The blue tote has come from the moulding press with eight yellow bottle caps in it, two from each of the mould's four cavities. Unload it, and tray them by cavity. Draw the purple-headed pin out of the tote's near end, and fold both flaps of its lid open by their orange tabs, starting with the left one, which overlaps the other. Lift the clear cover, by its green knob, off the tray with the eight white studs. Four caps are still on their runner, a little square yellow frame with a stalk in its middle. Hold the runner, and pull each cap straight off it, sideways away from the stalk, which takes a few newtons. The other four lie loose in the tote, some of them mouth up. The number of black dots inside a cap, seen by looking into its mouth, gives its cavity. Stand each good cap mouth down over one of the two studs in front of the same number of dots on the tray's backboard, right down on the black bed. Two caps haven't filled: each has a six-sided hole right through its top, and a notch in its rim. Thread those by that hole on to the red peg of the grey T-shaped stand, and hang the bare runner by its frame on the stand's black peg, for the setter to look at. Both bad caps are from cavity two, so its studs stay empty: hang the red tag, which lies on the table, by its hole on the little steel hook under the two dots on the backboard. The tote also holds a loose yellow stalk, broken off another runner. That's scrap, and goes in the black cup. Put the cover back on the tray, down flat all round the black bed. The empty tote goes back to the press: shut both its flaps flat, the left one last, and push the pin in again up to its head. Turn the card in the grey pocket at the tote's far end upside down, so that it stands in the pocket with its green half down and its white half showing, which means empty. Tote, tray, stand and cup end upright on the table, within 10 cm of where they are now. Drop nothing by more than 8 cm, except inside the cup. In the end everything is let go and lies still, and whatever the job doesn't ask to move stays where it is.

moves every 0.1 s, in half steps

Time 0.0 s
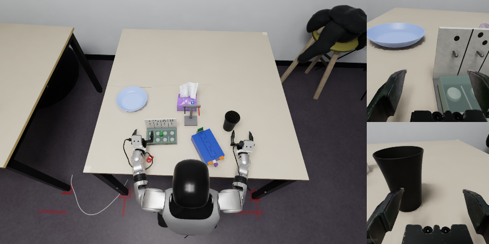C562 R583749373509500600599505491082e564743284 L451754377509509599599493491082e458747288

R497492478498486499495 L521484489486498502484
R496484456498470499495 L543466477471494505484
R497482465500476503500 L540468480475498503491
R489474459502478504492 L542474482474498505485
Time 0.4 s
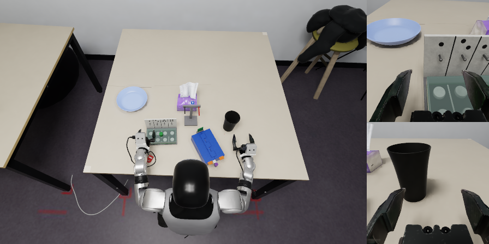C562 R582748367495502600600502504076e568742278 L456750375506521597600494495064e458747287

R478480443499478504493 L540482478469496504486
R481480440498478503500 L544478478472496504492
R473478444500482503492 L544488476474496505491
R466480439499486502492 L545504474471496505491
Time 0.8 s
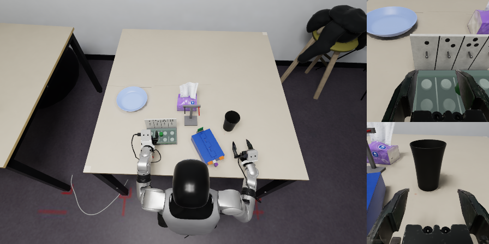C562 R577747356483506598599502517065e569741269 L463746371502536593600496499048e460747292

R463486434498488503500 L546504472469498504495
R459484436498488503493 L548514471468498506495
R456486436498490503493 L549520469468496506495
R457488437498490503500 L546524470470494507500
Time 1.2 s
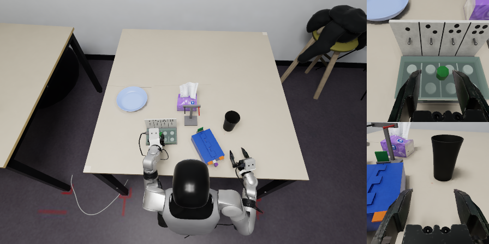C562 R570746344476509597597501524057e567738256 L471747367498552586600498503041e467746298

R455490438496490502492 L529518479478498506500
R454492435496490502493 L519510489489504501500
R454490435497490500500 L508504496
R454492435497490500492 L507500500
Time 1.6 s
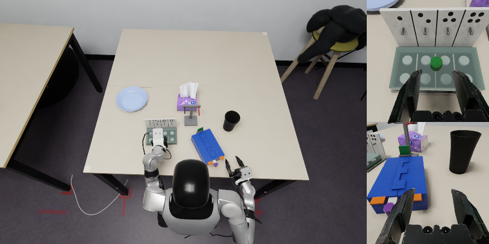C562 R562746332470512595595503530048e563733246 L473749365497557582600500503041e468746300

R453494434495488496492 L504500501e482496501
R454496435495490496500 L504502501e477496500
R452508438489488491492 L510500500
R451516442487488490493 L508502499
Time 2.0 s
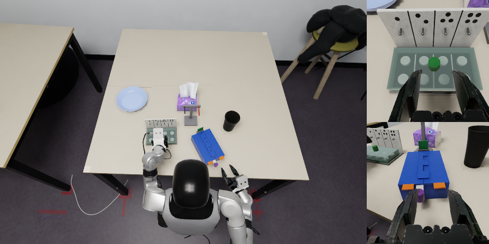C562 R554746321465517592593504535038e559727237 L474749365498557582600500502041e466745300

R453520449486488489500
R470514467490492493500 L494500501e474494498
R485522493490496493500 Le470494497
R496530509488498493500
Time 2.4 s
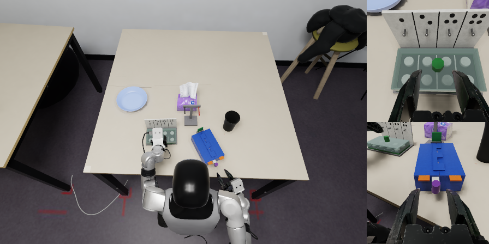C562 R549748318460521589592503540036e556724235 L474748365497557582600501503041e463745300

R497538513485498493500 L506502499
R501536508483500492500
R502532507486502492500 L496502499e471492495
R502528504488502493500 Le468490496
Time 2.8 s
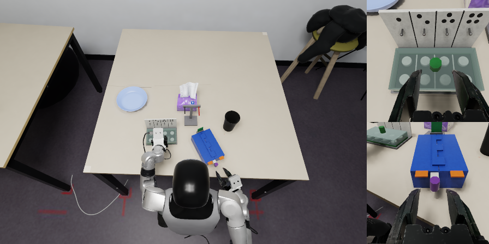C562 R548752320461528588592503540036e559727237 L473748365497557582600501503041e462744300

R502524504489500494500
R502524504489500494500 L506500499
R502524504489500494500
R502522501491500496500 L496500499e477490497
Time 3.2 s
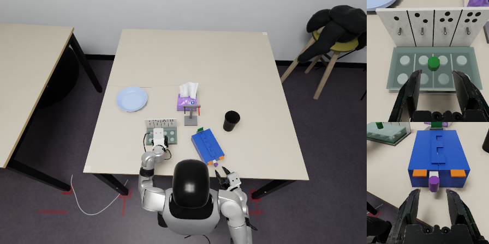C562 R548754322461531587591503541036e560728239 L474748365498557582600500502041e460744299

R502518497494500495500 Le478492499
R505514494494500495500
R505512494495502496500
R505510494
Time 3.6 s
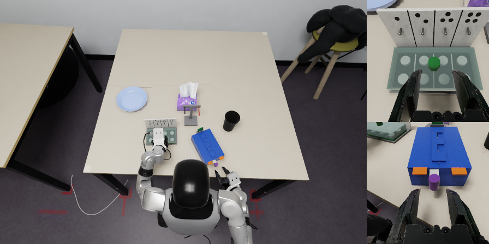C562 R548755322460532586591503541036e560729239 L474749365498557582600500503041e458743299

R504508495
R502508494
R501506496
R501504498
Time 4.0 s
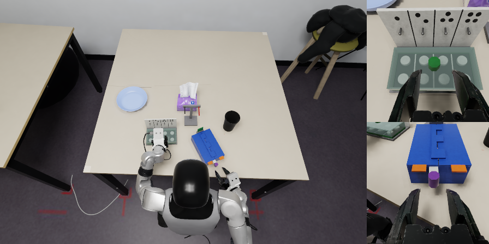C562 R548756322461534586592502540036e560729239 L474749365498557582600500503041e457743299

hold
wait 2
R494508518500500500494 L498524516
R486516535500500500494 L496548532
R482514544 L492552544
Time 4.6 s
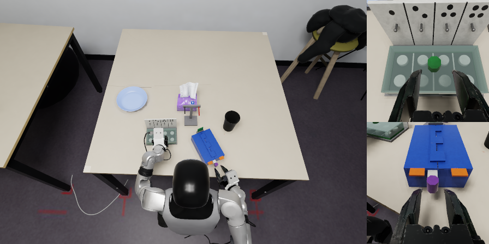C562 R547757326462533586592502540030e560731242 L474754368499558581600499502041e456743298

R481508541 L495542546
R487502523 L497522530
R493500510 L498506516
R496496502 L500496507503498502460
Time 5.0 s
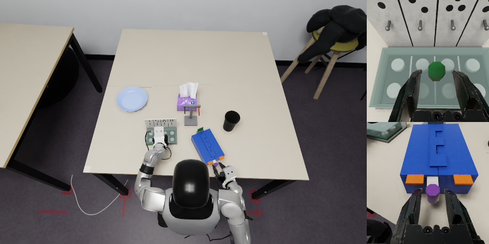C562 R545758330462535586592503539030e561734246 L474759372498559581600500503033e456742299

R498496503 L498494506502498501460
R498494503 L498492506503498500475
R498494503 L502492504503500500481
R499496502 L500492503503500500481
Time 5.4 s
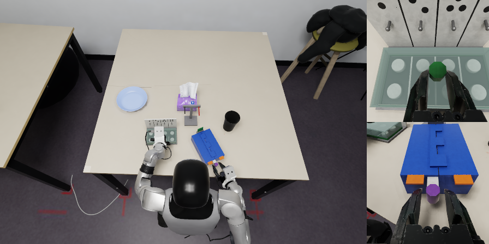C562 R545758330462535586592503540030e561734246 L474759372497559581600500503020e456742299

L499492504503500500481
R499498502501498498470 L500474503
R499498502501500498470 L500454503
R500500500500500500484 L500448500
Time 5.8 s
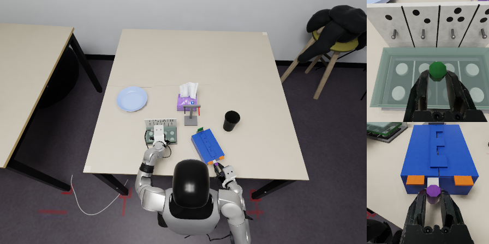C562 R545758330462535586592502540016e561734246 L473754373497558582600501503020e456741301

R500500500500500500484 L503458492
R500498500500500500484 L474476485
L446484481
L426488478
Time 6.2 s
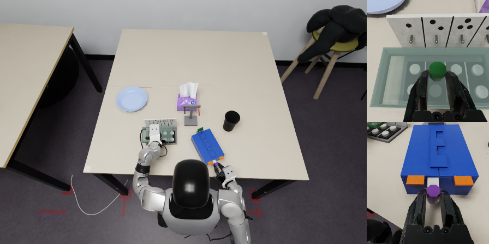C562 R545758330462535586592502540016e561734246 L467751370496558581600502504020e453740300

R502500494 L426488478
R505502486 L426486478
R509502482 L423484482
R511500479 L423484482
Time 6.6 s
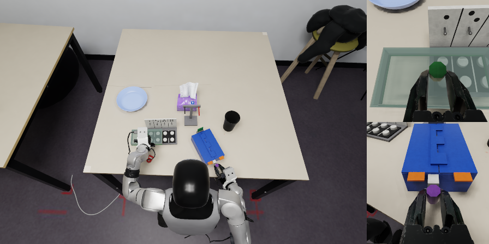C562 R546758328462535586592502540016e561733244 L454750366497559581600501502020e444736293

R514500475 L419482484
R512500474 L415486483
R513500473 L410486492506496499490
R513500473 L410490496504496498490
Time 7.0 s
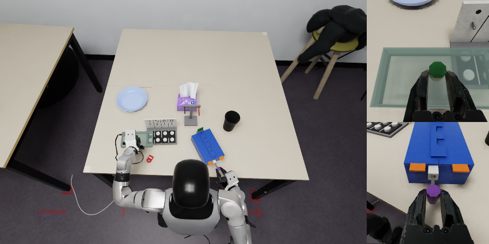C562 R548758323462535586592500540017e560730241 L441749363499559580600499502020e437731287

R515502474 L410494499
R512500484 L415504518504496501490
R509500492 L430514532
R505498496501502506490 L444520537
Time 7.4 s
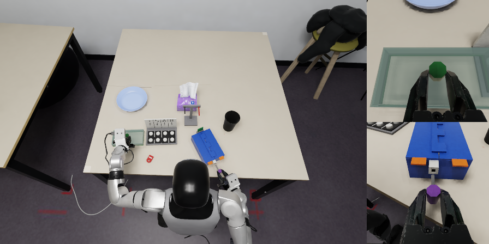C562 R549758321462535586591499541017e560728239 L429751366499558582600498502020e435727287

R505500496498502506490 L454520528
R504500498498504506490 L465526516
R504500498498504506490 L475524506
R504500498499504504490 L482520504
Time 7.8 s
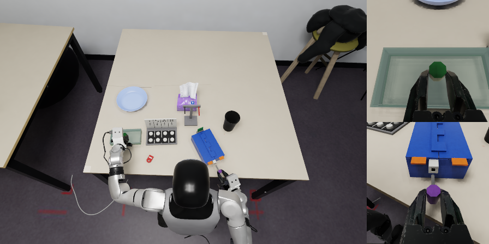C562 R549758321462535586591500541017e560728239 L425756369499559581600499503020e436727290

R501500498 L488514503
L488510503
L490508503
L490508503
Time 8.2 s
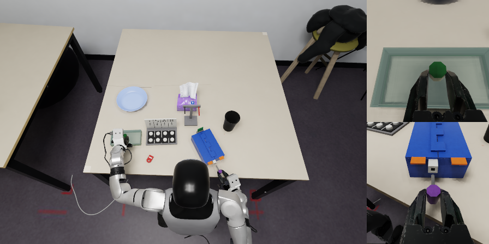C562 R549758320462535586592501540017e559728239 L425760370498559581600499503020e437728291

L490510503
L489504501
L491500498
L492500497
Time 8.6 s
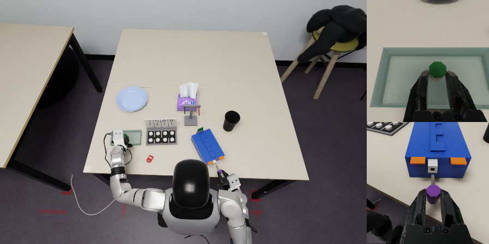C562 R549758320462534586592501540017e559728239 L424760370498558582600499503020e437729291

L492500497
L492500497
L494500498
L494500498
L494500498
L494500498
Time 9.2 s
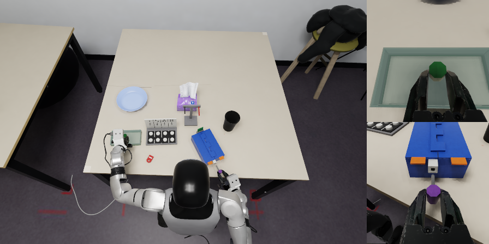C562 R549758320462534586592501540017e559728239 L424760370498558582600499503020e437729291

L494500498
L496500499
hold
hold
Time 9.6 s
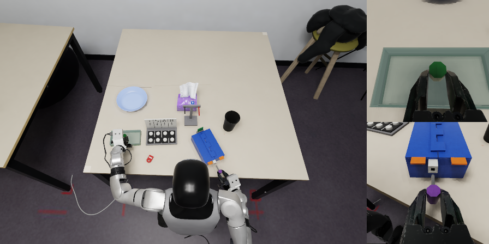C562 R549758320462534586592501540017e560728238 L424760370497558582600499504020e437729291

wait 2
R530500493496504499490 L500500500500500500517
R559500485491510498490 L500500500500500500517
R572498485488514499490 L500498500500500500514
R574498509490516497490
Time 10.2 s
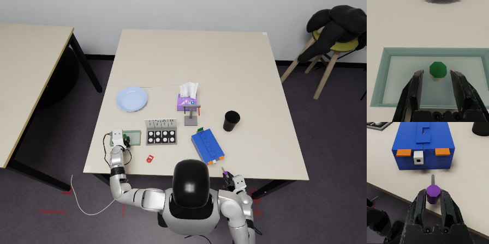C562 R557759319467539586594502535017e562726238 L423760370497558581600500504035e437728291

R575498530490516497490
R578498542490516497490
R575500547490516497490
R573500553488518499490
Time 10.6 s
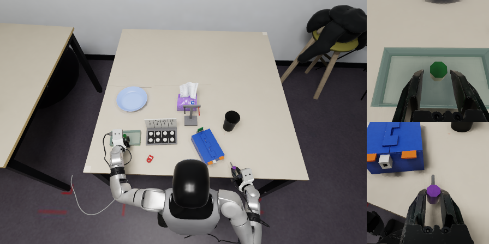C562 R569758326474544586596502528017e569728244 L423760370497558581600500504035e437728291

R570500556488518496490
R564500561487518497490 L502484481
R557502567487516497490 L502466461
R550500566490516497490 L507454452
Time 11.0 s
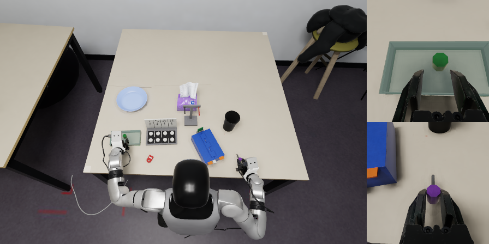C562 R578759337482550585598502519017e576731255 L423758365496559580600501504035e435727287

R538518546491514498490 L536466457494510498500
R524534528493508500490 L557484458487520500500
R516530515 L550494471486518502500
R516520509500502493490 L553502467483520502500
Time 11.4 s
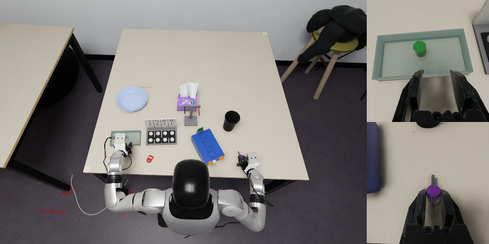C562 R580764341484554583599507514017e577733261 L430755358503564576600502494035e433725281

R514514505503502492490 L559506462480524503500
R514508508503502490490 L552508465483520502500
R514502508503500490490 L554508463482520501505
R514496508502500491490 L559510459478522503505
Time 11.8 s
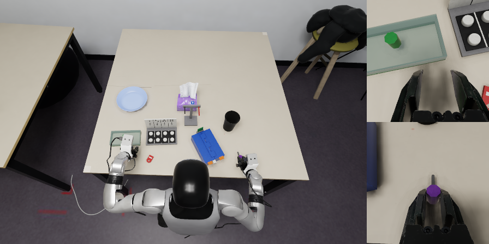C562 R580766342485553583599507514017e576733261 L440755352512572568598503480038e432722280

R514496505502500491490 L549510462480520503500
R514496505500502490490 L549512462480520503500
R514496505500502490490 L549514462480518503500
R512496504500500493490 L550514461480518503500
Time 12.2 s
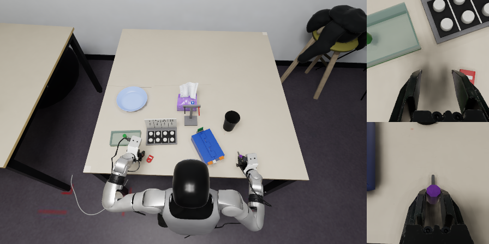C562 R581766342485553583599504514017e576733262 L449756347518579559595503468040e431720281

R509496502 L533512473487512500500
R507496500 L527510478487510500500
R506496502 L525508481489510501500
R503498502 L525510481487510500500
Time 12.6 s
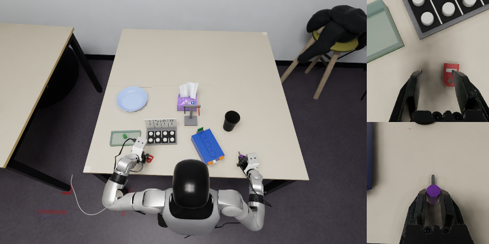C562 R582766342487554583599503514017e576733262 L454756344521583552592502461040e431720283

L520512480490508500500
L516510482490506500500
L517508485492504501500e496484502
L517508485490504500500e495482504
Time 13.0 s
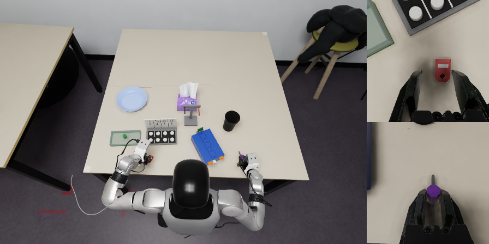C562 R582766342487553584599503514017e576733262 L457757341521585548590502457040e431719284

L518508486492504497500
L516508489494504495500
L508506493
L504504495
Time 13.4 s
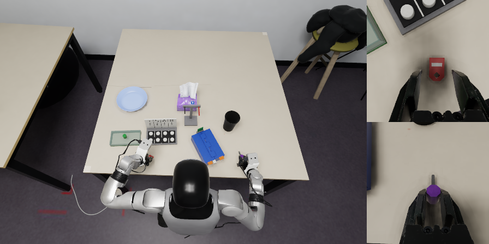C562 R582766342487553584599503514017e576733262 L459757340523586546589501455040e431717284

L502504497
L501504498
L500504497
L500504497
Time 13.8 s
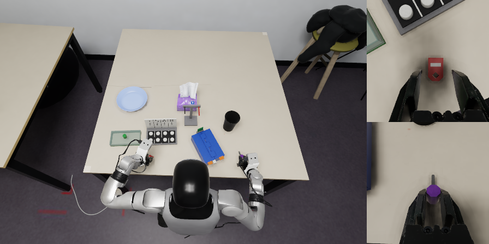C562 R582766342487553584599503514017e576733262 L459758340523586545589500454040e431717284

hold
hold
hold
hold
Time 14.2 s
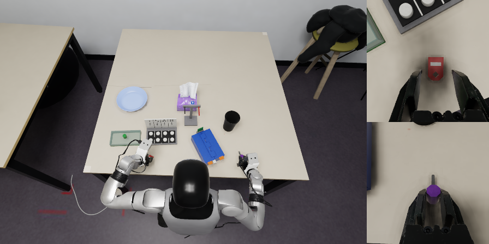C562 R582766342487553584599503514017e576733262 L459758340523586545589500455040e431718284

hold
R498500499500500500514 L504524505
R498500499500500500514 L507548510
R498500499500500500512 L503554510
L498546506
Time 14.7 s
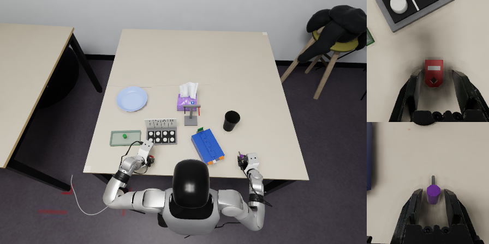C562 R582766342487553584599503514030e576733262 L460765340524586544589498455040e432721284

L498528503
L499518502
R501482476 L500508500500500503460
R502462454 L500504500500500503460
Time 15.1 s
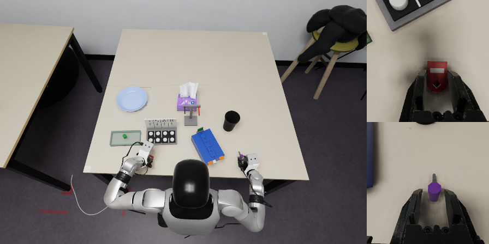C562 R583765340488554583599500514030e576732260 L460767341523586545590499456025e432722284

R503458460 L501504498499500502475
R482456461510494510500 L502504497497500500476
R465462450513488513500 L501504496499500502476
R462464448514488511500 L501504496499500502476
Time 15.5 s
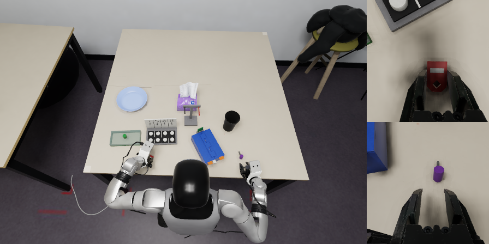C562 R581760330485553583598500518030e574728250 L460767341523586546590500456025e432722284

R444468465519486512493 L500504497
R429476474521484511493 L500504497
R427486477517484511495 L500504497
R422496483515482507500 L501484498500504503490
